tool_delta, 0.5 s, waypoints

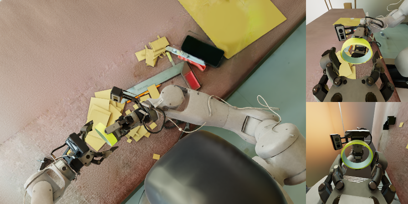R -150 1006 90, -86 -17 -49, -13 99 -12, 90. L -153 1007 92, 70 18 70, 71 0 -71, 100. Camera 1173, 0 98 19, 100 0 0

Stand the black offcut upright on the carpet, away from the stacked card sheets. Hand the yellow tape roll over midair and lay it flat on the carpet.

R500500500500500500483 L500500500500500500472
